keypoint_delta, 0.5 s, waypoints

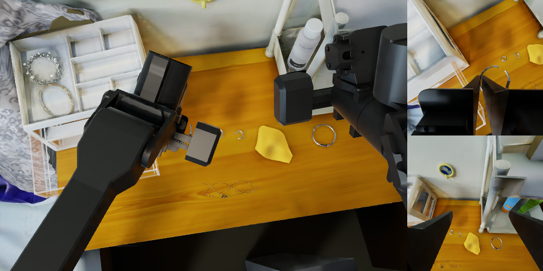R 169 467 241, -16 65 74, 98 2 20, 86. L -64 600 203, 7 91 40, 94 7 -33, 2. Camera 754, 0 96 29, 100 0 0

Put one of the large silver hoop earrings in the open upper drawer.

R500500500500500500500500500 L430455471467495518474495506
